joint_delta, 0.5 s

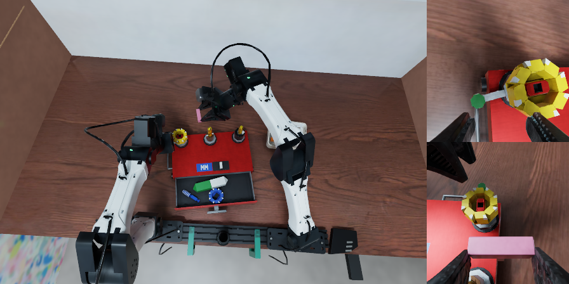R joints 28 135 132 -69 -50 -67, 391 106 199, -19 77 -61, 97 22 -2, 45. L joints 0 68 44 -32 9 -10, 305 234 148, 57 -13 -81, 9 -97 22, 34. Camera -15 52 931, 38 1 -92, 7 -100 1

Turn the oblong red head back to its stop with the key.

R592488449592508580455 L617481428583683743499
